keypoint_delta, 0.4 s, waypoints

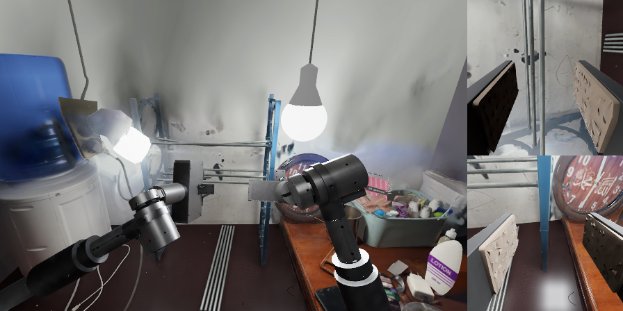R 116 313 539, 6 51 86, 100 2 -8, 50. L -84 329 606, 25 39 89, -3 92 -39, 39. Base. Camera 673, 0 35 94, 100 -1 0

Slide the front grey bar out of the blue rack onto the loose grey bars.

R500500500504500499495500500 L500500500500496502500504498 B512496498
